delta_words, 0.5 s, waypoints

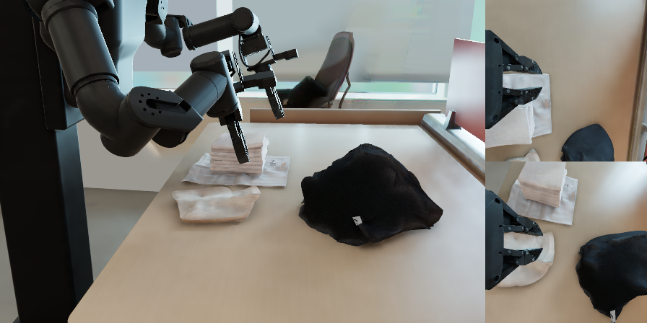R 1 346 1170, 25 94 24, 4 24 -97, 32. L 123 328 1595, 34 91 -23, -19 -17 -97, 33. Camera 478, 0 29 96, 100 0 0

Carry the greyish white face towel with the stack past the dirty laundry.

R left 8 down 40 away 115 tipaway 3 cw 7 tipleft 14 close 3 L left 81 down 57 away 41 tipaway 1 cw 1 tipleft 22 close 3
